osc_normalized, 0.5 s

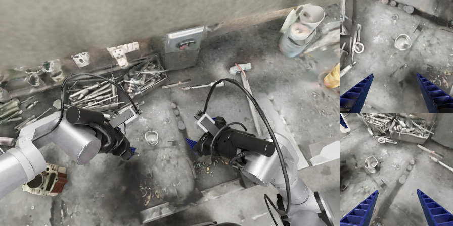R 393 -118 129, 56 47 -68, 65 -76 1, 79. L 407 112 133, 18 -34 -92, -88 -48 1, 85. Camera 197 5 885, 34 -7 -94, -19 -98 0

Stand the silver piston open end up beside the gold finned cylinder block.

[-0.007, -0.167, 0.074, 0.013, -0.013, -0.116, -0.54, 0.022, -0.338, -0.231, 0.000, 0.000, 0.000, -0.64]
